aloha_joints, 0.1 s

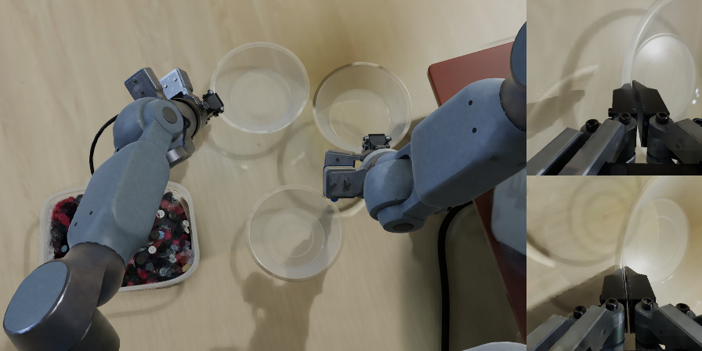R joints 24 72 -125 95 89 -22 36, 451 -199 112, 45 -11 -89, 85 -26 46, 2. L joints 17 -80 41 -33 -106 29 -13, 619 6 46, 33 -41 -85, 16 -86 48, 3. Camera 110 79 1428, 26 -8 -96, -29 -96 0
[0.290, -1.399, 0.724, -0.579, -1.854, 0.498, -0.221, 0.03, 0.416, 1.253, -2.188, 1.661, 1.551, -0.392, 0.631, 0.02]

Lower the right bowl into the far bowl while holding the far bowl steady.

[0.271, -1.394, 0.792, -0.579, -1.913, 0.481, -0.214, 0.00, 0.439, 1.281, -2.216, 1.630, 1.468, -0.375, 0.555, 0.00]
